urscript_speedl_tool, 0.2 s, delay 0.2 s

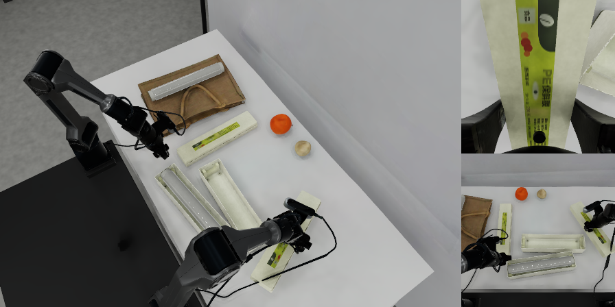R 176 1052 330, 14 97 20, -84 1 55, 70. L -240 1019 625, 18 97 16, -61 -1 79, 40. Camera 1157, 0 86 51, 100 0 0

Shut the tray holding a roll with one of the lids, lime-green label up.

speedl(in_tool([-0.039, 0.112, -0.009, -0.09, -0.02, -0.45]), a=5) # right
rq_move(182) # right
speedl(in_tool([-0.080, 0.097, 0.011, 0.00, -0.05, 0.05]), a=5) # left
rq_move(154) # left
